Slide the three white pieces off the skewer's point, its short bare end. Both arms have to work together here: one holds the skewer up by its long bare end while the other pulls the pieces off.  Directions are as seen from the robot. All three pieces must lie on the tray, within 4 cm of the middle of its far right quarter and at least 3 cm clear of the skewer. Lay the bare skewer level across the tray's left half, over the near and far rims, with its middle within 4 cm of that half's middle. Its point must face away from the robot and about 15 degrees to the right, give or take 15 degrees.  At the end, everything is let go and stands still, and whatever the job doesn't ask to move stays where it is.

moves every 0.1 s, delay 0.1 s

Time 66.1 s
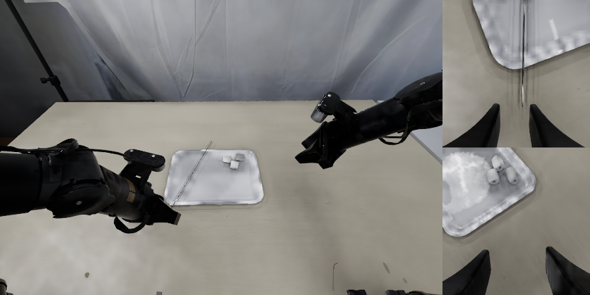C545 R547586332449580531554501584049 L463600302512593534593501464023

L451479499507500498508
L463486497505500498507
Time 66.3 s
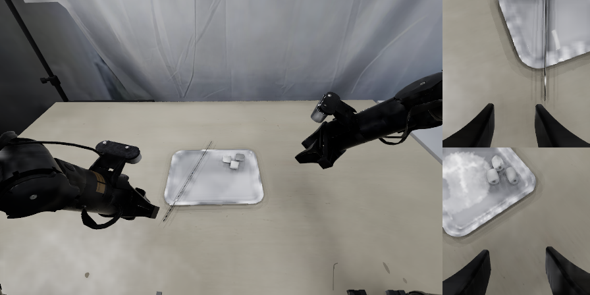C545 R547586332449580531554501584049 L453593303514591540594501466034

L473491497504501499500
L486496497
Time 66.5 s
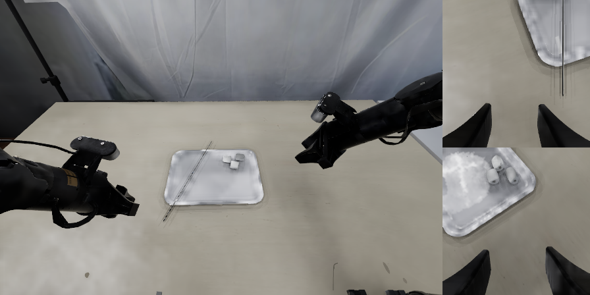C545 R547586332449580531554501584049 L447590303514589543594501466038

L494500497
L499502497
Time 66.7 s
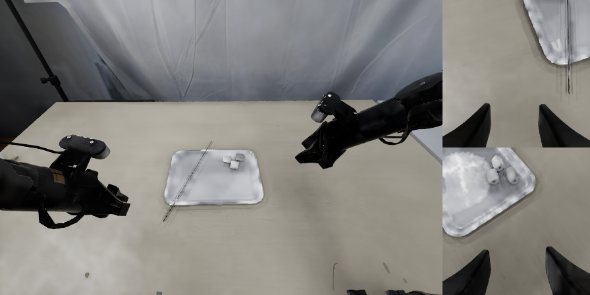C545 R547586332449580531554501584049 L444589303515588544594501466039

L500503497
L500503498
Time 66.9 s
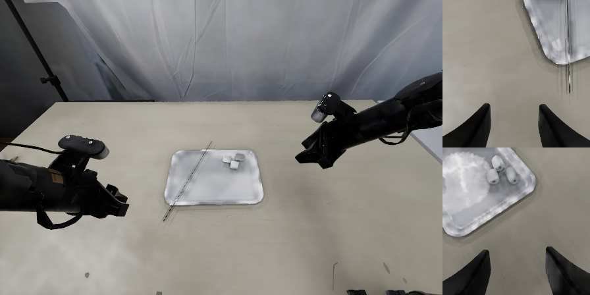C545 R547586332449580531554501584049 L444589303515588544594502465039

L500503498
L500503498
L501502498
L501502498
